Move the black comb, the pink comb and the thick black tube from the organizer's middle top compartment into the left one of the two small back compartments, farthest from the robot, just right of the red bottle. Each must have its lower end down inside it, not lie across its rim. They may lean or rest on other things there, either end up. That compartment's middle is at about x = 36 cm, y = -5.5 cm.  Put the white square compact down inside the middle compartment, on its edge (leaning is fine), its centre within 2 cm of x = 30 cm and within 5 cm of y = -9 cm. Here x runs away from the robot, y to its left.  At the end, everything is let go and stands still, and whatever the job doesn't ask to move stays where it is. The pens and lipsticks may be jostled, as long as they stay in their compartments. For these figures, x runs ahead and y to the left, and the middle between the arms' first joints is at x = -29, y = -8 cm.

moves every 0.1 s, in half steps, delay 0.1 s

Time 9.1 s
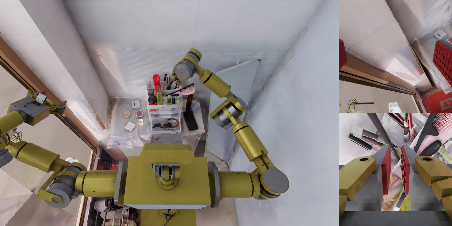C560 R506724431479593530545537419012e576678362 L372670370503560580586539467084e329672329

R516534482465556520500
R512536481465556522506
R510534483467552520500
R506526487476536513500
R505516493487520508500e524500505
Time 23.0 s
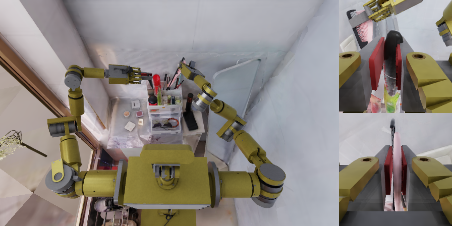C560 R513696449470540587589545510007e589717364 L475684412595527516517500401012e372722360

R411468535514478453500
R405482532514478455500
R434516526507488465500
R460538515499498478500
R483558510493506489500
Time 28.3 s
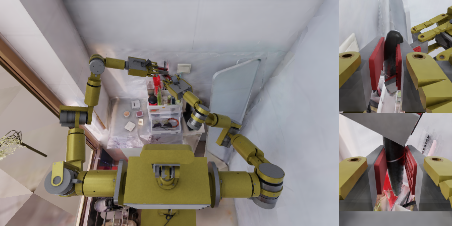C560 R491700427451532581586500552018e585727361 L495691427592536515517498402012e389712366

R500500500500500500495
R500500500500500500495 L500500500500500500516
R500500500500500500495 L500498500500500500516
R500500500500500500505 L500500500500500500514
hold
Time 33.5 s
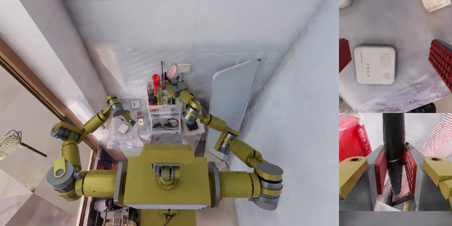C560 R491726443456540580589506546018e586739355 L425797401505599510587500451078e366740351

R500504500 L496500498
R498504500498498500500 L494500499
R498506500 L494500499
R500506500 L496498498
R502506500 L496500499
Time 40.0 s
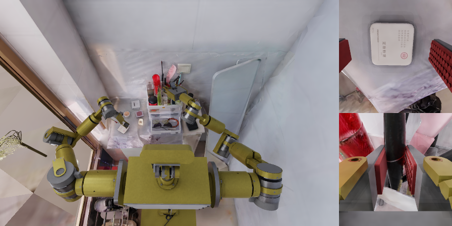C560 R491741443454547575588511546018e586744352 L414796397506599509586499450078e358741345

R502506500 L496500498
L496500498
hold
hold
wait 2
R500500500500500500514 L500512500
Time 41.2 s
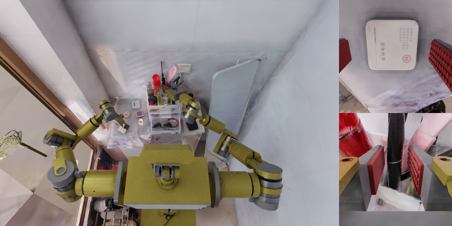C560 R491741443454548575588511546026e587744352 L414804396506599510586500448078e357745342

R520474468 L498526498
R526466459 L499516496
R528452455 L500508498500500500495
R530440456 L500504500500500500495
R522450467500500500506 L500500500500500500495
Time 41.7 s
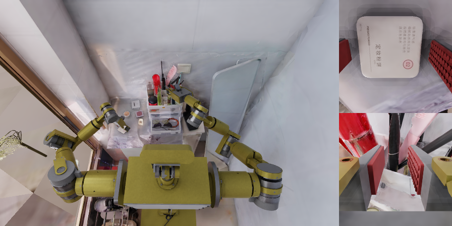C560 R499731432455548575588511546026e589744352 L414808396506599510586500448074e357746340

R513466477500500500506 L500498500500500500490
R505482491500500500505 L500500500500500500490e508508499
R500494498 L500500500500500500490e508508497
L502500500500500500490
L500500502500500500495
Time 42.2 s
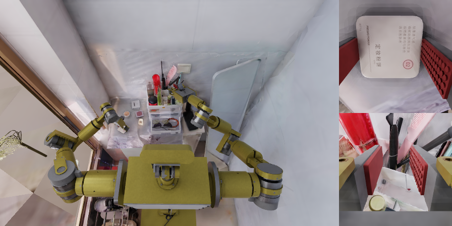C560 R501727430455549575588510546030e589741354 L414808396506599510586500448063e357747340

L500500500500500500495
L498500500500500500495
L498500500500500500505
R503492494498498502500 L500484500
R508482487496498501500 L500468500
R515468478494496501500 L502436500502502500500
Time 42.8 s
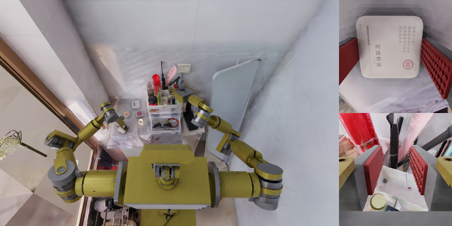C560 R502726429455550574588512546030e589739355 L413806395505599510586500449063e357745342

R516458472492494501500 L504410501504504499500
R516452472488494502500 L510392501511508495500
R514450472486494502500e512438530 L514386498515514494500
R512442473481492504500e520420535 L520382499517518492500
R515438480477490503500 L526380499519518490500
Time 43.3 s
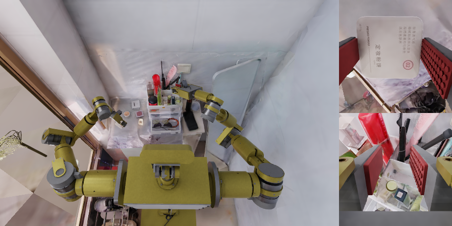C560 R505713420448559563584521550030e589725361 L417778394511598518580502440063e358737348

R512434481471488504500 L534378500521520491500
R507430481467484504500e513392522 L538378499523522491500
R507426481467484506500e526382519 L546378500526524489500
R511428481467486504500 L550382502526526489500
R506438483467486504500 L558384504528528487500
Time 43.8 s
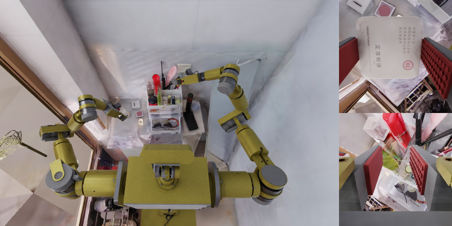C560 R508697415440572534576539551030e591700366 L428745394526590535566510425063e361725355

R501448480469486504500 L566388505530530486500
R491470477475488503500e511432495 L572394505534534484500
R485490478477492503500e515454496 L578398506536536485500
R490506487486496502500 L582404507536536485500
R489512491494496501500 L586404507537538483500
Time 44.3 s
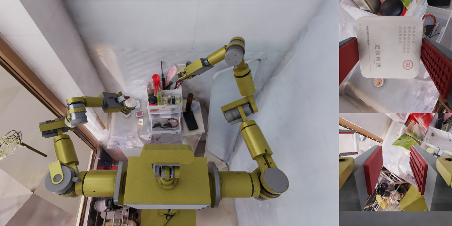C560 R506691409436576511570552548030e592684365 L449716395552571548540530413063e365718359

R493508495 L585422511532534486500
Re518490500 L585440517528528487500
Re524486499 L588462524521522491500
R506502503 L585482529515516494500
L586494533511512495500
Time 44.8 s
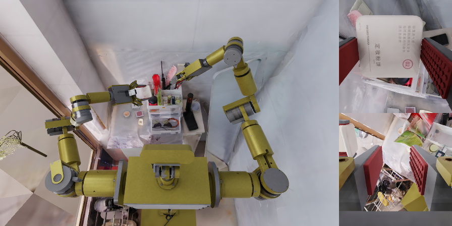C560 R505692408435576509569553549030e594683365 L473700401571551548522549415063e373719361

L586504537509510495500
L586506535506510497500e554518507
Re516488498 L580506535506508497500e554512507
Re518488498 L559504524504506497500
L534506515502504500500
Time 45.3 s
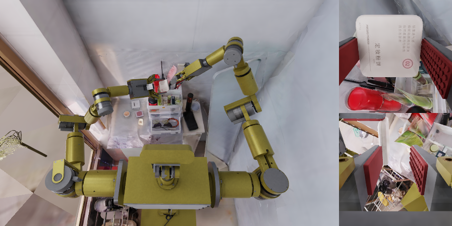C560 R505692408435576509569553549030e596682365 L494701410576546545517554417063e384722363

L515502506
hold
hold
hold
hold
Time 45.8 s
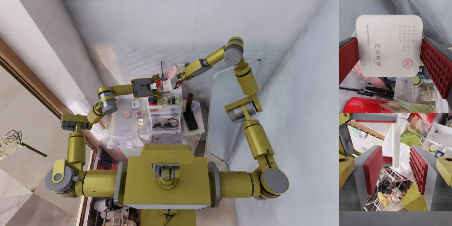C560 R505692408435576509569553549030e596682365 L496702411577546545516554417063e386722364

hold
hold
R492508501
R484518502
R476526501498502500496
R471532502
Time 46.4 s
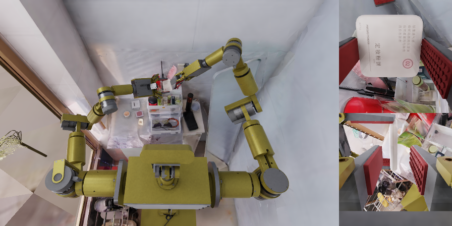C560 R503695409435576510570553548030e596683365 L496702411577546545516554417063e386722364

R478526501500498498495
R486516500e508496501
R492506499500500500490e516490500
R500502500500502500495
R502500500500500500490
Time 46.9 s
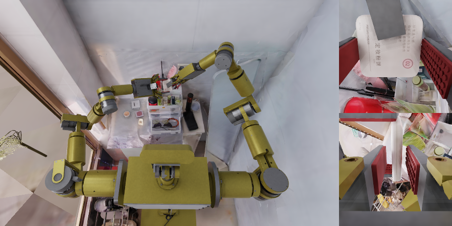C560 R498699409436576510570553548016e595684366 L496702411577546545516554417063e386722364

R500500500500500500492
R500500500500500500495
R500500500500500500495
R500500500500500500495
R500500500500500500495
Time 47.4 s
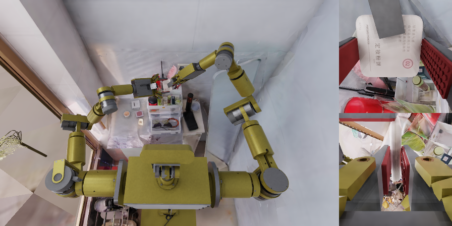C560 R499699409436576510570553548010e596684366 L496702411577546545516554417063e386722364

R498500500500500500506 L500498500500500500514
L500498500500500500512
L485490492500500500510
L470482484
R501502504496510499500 L451470471
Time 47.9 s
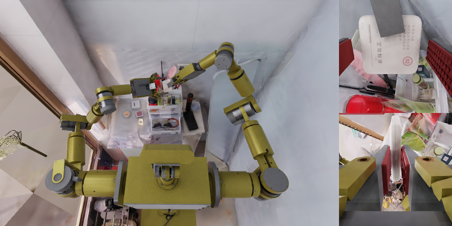C560 R498699409436576509570553548010e596684366 L493700409577546545516554417074e383721363

R501506506490522499500e514494500 L436462463
R504514515482542500500e516494500 L428462464
R507520523474560499500 L426466466
R505520523470566498500 L426470466
R507522523468570498500 L424474466
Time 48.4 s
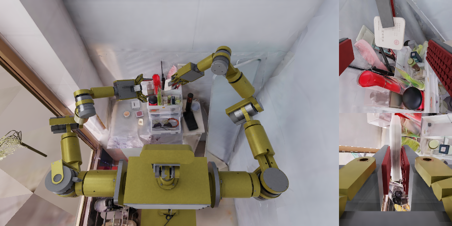C560 R500702413442579520581558507010e597682365 L477692400577546545516554417074e374718362

R505522523468570498500 L422474466
R503522523468568498500 L422474466
R503520523468570500500 L426474466
R503520521470570500500e458452484 L430474467
R503526521470566498500e452450480 L451482477
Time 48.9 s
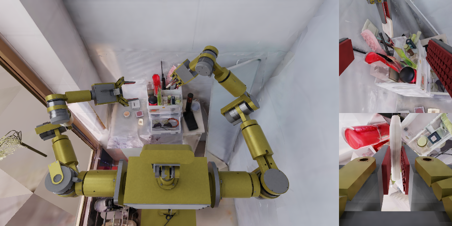C560 R502709420462589527557545431010e586675363 L454685389577546545516554417074e361715358

R503530523470564498500 L469488488
R494548515474556499500 L485494494
R490564513476550497500 L496498499
R490576513482540498500
R490584513486532500500
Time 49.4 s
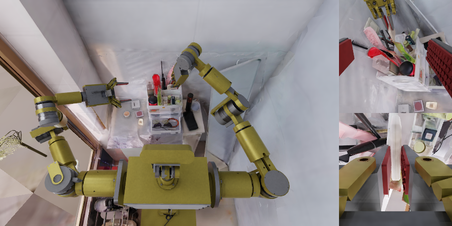C560 R502721425476595522515526405010e573669359 L450684387577545545516554417074e358713356

R494584513492516501500 Le512504504
R498580514e502546514 Le511504506
R498572512e502544512
R504562513e499538508
R501540506e496524503
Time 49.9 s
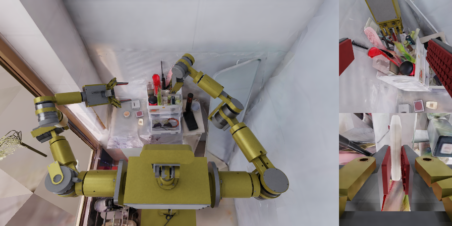C560 R500743429478596520506521402010e571679361 L450683387577545545516554418074e359713357

R502522502
R500508502498500500514e490504497
R500502502498500500507e488500496
R498498500500500500505
R498498498
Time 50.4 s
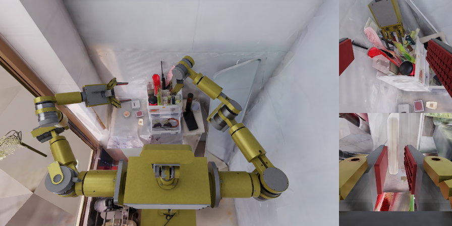C560 R500746430478596519505521402018e570682362 L450683387577545545516554418074e359713357

hold
hold
hold
R504480497
R509462493
R516436486
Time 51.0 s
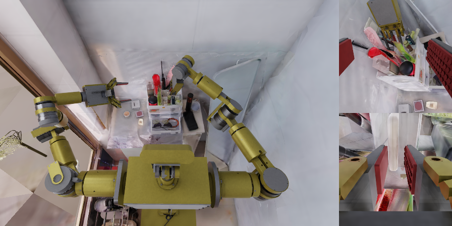C560 R501742429478596519506521402018e572680362 L450683387577545545516554418074e359713357

R525416479
R540412471502500500507
R551412462502500500507
R556414461500500500512
R556418459500500500509
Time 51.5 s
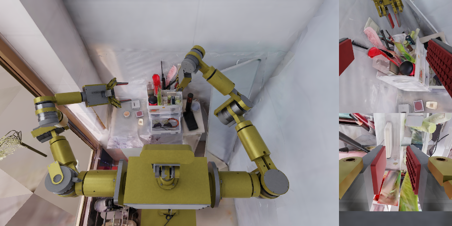C560 R512719419479596519506520402025e580672362 L450683387577545545516554418074e359714357

R540442473502500500508
R524464485502502500505
R511484491e517482496
R502496498e510488497
hold
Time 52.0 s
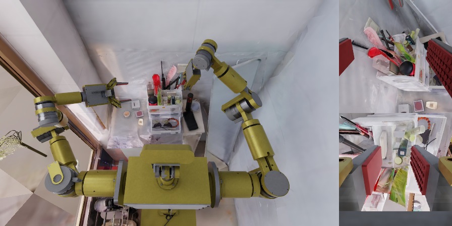C560 R518710414479596519505521402032e587667361 L450683387577545545516554418074e359714357

hold
hold
hold
hold
hold
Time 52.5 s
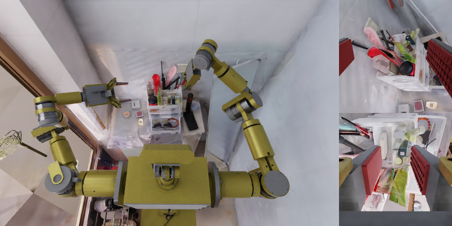C560 R518710414479596519505521402032e587667361 L450683387577545545516554418074e359714357

hold
hold
hold
hold
hold
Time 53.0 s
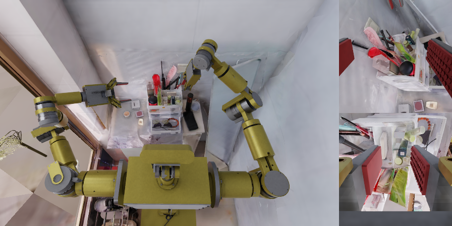C560 R518710414479596519505521402032e587667361 L450683387577545545516554418074e359714357

hold
hold
hold
hold
hold
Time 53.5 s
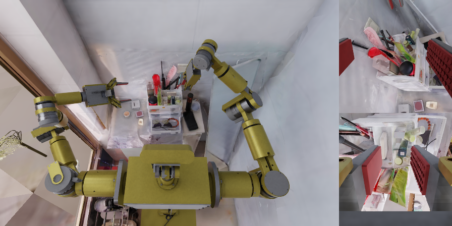C560 R518710414479596519505521402032e587667361 L450683387577545545516554418074e359714357

done
